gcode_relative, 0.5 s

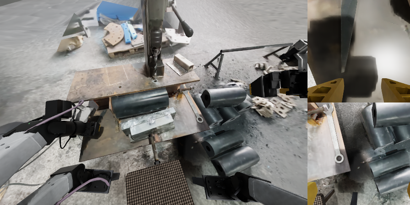R 277 -349 319, 51 2 -86, 3 -100 0, 94. L 221 342 67, 40 -3 -91, -8 -100 -1, 39. Camera 45 16 560, 57 3 -82, 4 -100 0

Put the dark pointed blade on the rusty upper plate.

T2 G91 G1 X12.4 Y3.6 Z3.8 A-0.5 B-15.9 C15.0 S23.1
